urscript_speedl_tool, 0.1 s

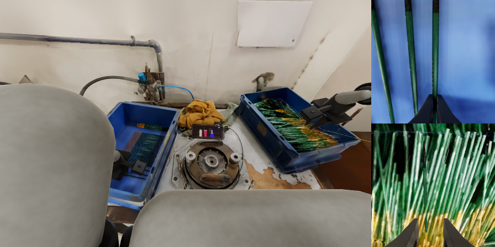R 480 388 369, -5 99 14, -26 -15 95, 19. L -244 542 245, 1 100 2, -21 2 -98, 3. Base. Camera 561, 0 72 70, 100 0 0

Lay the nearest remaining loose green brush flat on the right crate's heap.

speedl(in_tool([0.000, 0.000, 0.000, 0.00, 0.00, 0.00]), a=5) # right
rq_move(197) # right
speedl(in_tool([-0.004, -0.018, -0.028, 0.06, 0.01, 0.00]), a=5) # left
rq_move(255) # left
set_base([0.000, 0.000, 0.00])
